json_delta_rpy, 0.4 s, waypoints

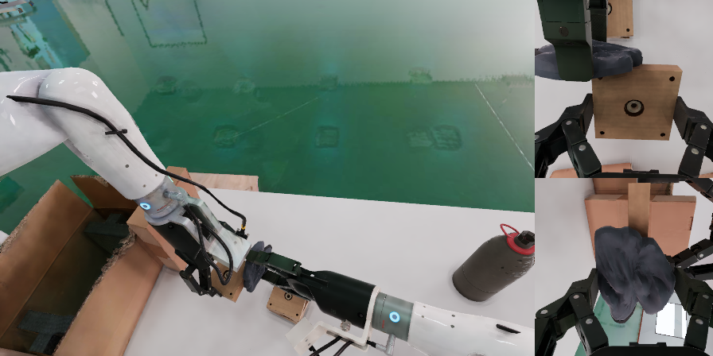R 427 174 164, 23 95 -23, 5 22 97, 73. L 396 227 158, -4 -21 -98, -98 21 -1, 79. Camera 215 31 712, 61 24 -75, 24 -96 -12

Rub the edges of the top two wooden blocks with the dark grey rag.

{"right": {"position": {"x": -54.8, "y": 15.6, "z": 3.3}, "rotation": {"roll": 0.1, "pitch": -0.1, "yaw": 0.8}, "grip": 0.35}, "left": {"position": {"x": -5.4, "y": 0.8, "z": -2.1}, "rotation": {"roll": 0.0, "pitch": 0.5, "yaw": -0.7}, "grip": 0.40}}
